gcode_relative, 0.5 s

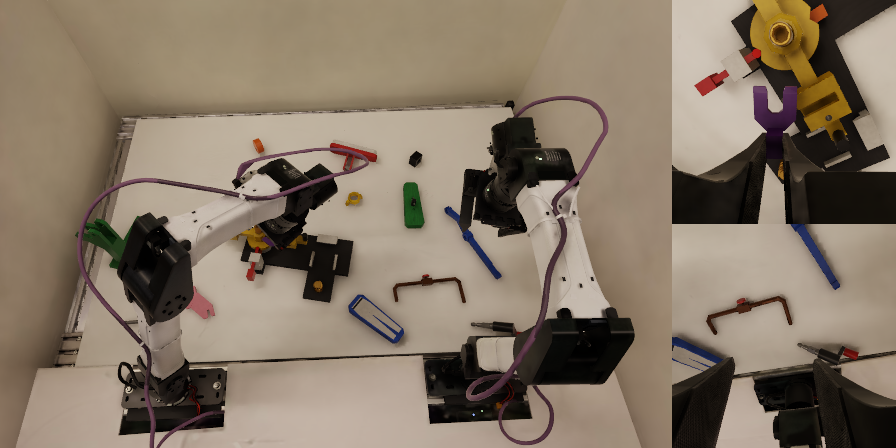R 238 -316 222, 33 -6 -94, -20 -98 -1, 63. L 274 91 124, 29 38 -88, 73 -68 -5, 11. Camera -169 -24 945, 51 -1 -86, -4 -100 -1

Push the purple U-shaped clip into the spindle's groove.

T1 G91 G1 X0.0 Y0.0 Z0.0 A0.0 B0.0 C0.0 S63.4
T2 G91 G1 X0.2 Y-0.4 Z0.2 A-0.1 B0.1 C0.0 S0.0
